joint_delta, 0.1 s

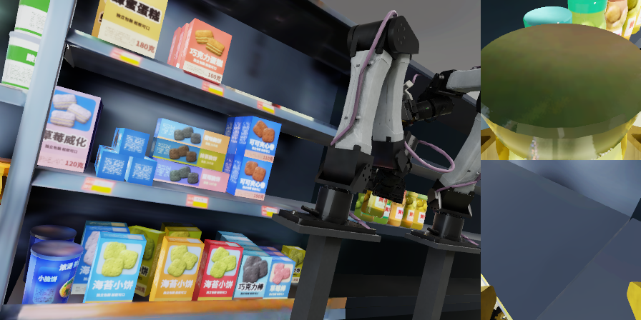R joints -31 63 76 -77 -61 -60, 239 -187 336, 63 64 -44, 71 -71 -2, 94. L joints -77 89 20 46 -28 -9, 156 -125 95, 64 -68 -35, -74 -67 -4, 62. Camera -401 646 91, 88 -47 1, -46 -86 23

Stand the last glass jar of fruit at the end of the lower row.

R500500500500500500501 L547581523616411481483
